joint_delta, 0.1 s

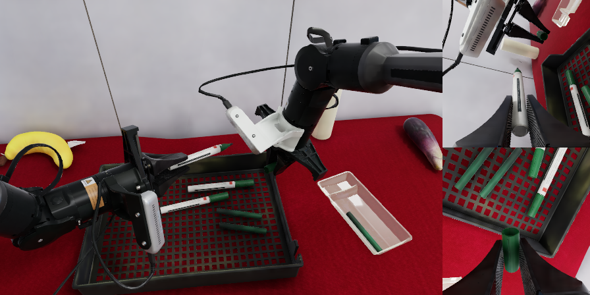R joints 20 120 -91 6 55 -99, 410 -115 114, 12 19 -97, 86 46 20, 14. L joints -14 114 -42 48 -62 54, 377 55 170, 54 -83 -17, -37 -5 -93, 13. Camera -16 6 570, 73 -4 -69, -8 -100 -3

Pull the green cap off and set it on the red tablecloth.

R476500547453506503486 L499502501501490501487
